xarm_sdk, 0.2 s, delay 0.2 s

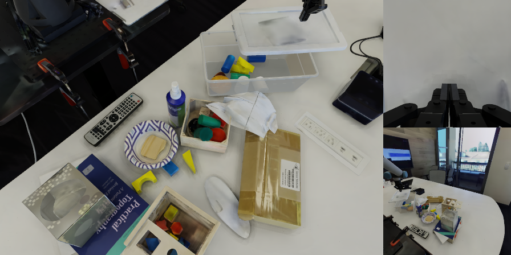R 545 527 162, 0 0 -100, 73 -68 0, 1. Camera 716 -191 670, -30 34 -89, 74 67 1
arm.set_servo_cartesian([544.7, 527.1, 162.4, 179.9, 0.1, 47.0])
arm.set_gripper_position(14)

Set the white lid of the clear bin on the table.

arm.set_servo_cartesian([551.0, 511.1, 163.4, 179.8, -0.4, 47.0])
arm.set_gripper_position(365)
